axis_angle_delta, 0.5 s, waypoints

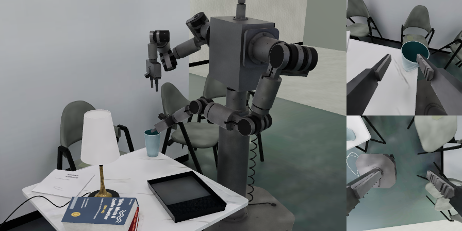R 292 -436 270, -3 1 -100, 2 -100 -1, 78. L 400 -59 172, 40 -72 -57, -84 -53 8, 43. Camera 941 1681 905, -32 -88 -34, -94 34 0

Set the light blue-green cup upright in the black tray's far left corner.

right position: 0.0 0.0 0.0
left position: 4.0 -5.6 -5.9; rotation: 0.47 0.01 0.88 0.3; gripper: 4.2
